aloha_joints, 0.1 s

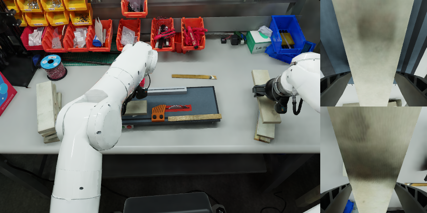R joints 68 -42 -82 -92 -37 -42 15, 528 -394 133, 46 -4 -89, 9 100 0, 61. L joints -28 -98 71 -46 -58 24 -78, 555 175 69, 1 41 -91, -100 3 0, 61. Camera -19 0 874, 57 0 -82, -5 -100 -4
[-0.483, -1.708, 1.239, -0.807, -1.004, 0.412, -1.362, 0.75, 1.184, -0.733, -1.436, -1.609, -0.639, -0.737, 0.258, 0.75]

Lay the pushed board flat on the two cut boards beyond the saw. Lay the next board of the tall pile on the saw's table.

[-0.479, -1.709, 1.239, -0.805, -1.006, 0.422, -1.362, 1.00, 1.145, -0.739, -1.471, -1.636, -0.521, -0.627, 0.382, 0.25]
